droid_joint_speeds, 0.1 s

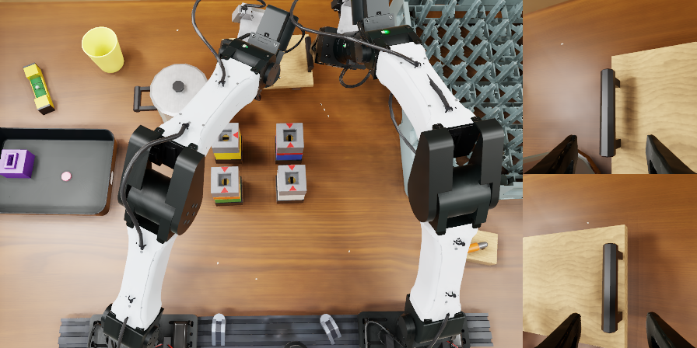R joints 10 128 104 -32 -14 17, 549 -104 112, 49 36 -79, 5 -92 -38, 43. L joints -26 133 112 -40 -35 -13, 535 79 114, 61 32 -73, 4 -93 -37, 43. Camera 33 24 898, 30 0 -95, -1 -100 -1

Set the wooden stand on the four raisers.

[0.00, 0.00, 0.00, 0.00, 0.00, 0.00, 0.53, 0.00, 0.02, 0.04, -0.02, 0.00, 0.00, 0.53]
